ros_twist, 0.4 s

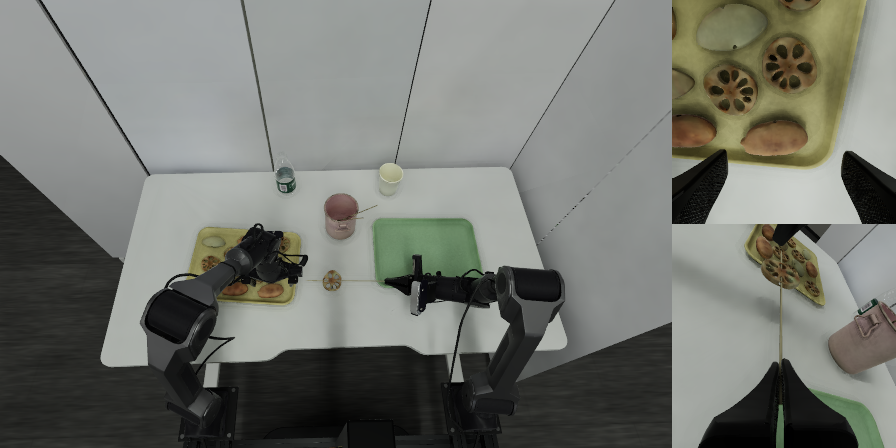R 293 -135 67, 31 87 -39, 80 -2 59, 1. L 297 171 70, 2 1 -100, -1 -100 -2, 88. Camera -96 30 1034, 50 -2 -86, -2 -100 2

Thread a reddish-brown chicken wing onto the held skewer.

right_twist: {linear: {x: 0.000, y: 0.000, z: 0.000}, angular: {x: 0.00, y: 0.00, z: 0.00}}
right_gripper: {position: 0.000}
left_twist: {linear: {x: 0.001, y: 0.024, z: -0.014}, angular: {x: 0.00, y: 0.05, z: 0.41}}
left_gripper: {position: 0.090}
